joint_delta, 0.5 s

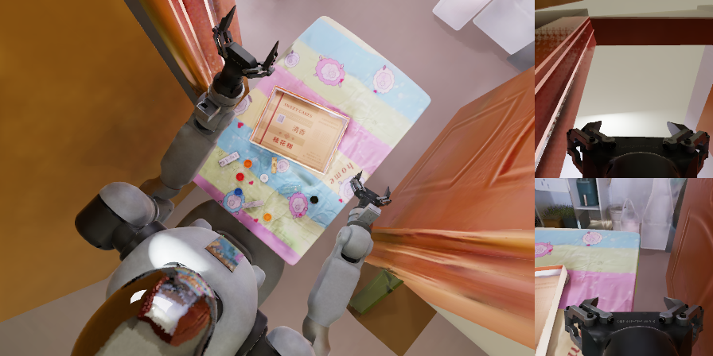R joints -72 68 17 100 24 -35 6, 545 -215 95, 80 13 -58, 15 -99 -2, 102. L joints 69 -84 -37 -120 -2 -31 2, 461 235 686, 49 -7 87, 4 -99 -11, 102. Camera 200 -11 1329, 8 6 -99, 65 -76 1

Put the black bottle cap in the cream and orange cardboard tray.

L508493489422508451490500
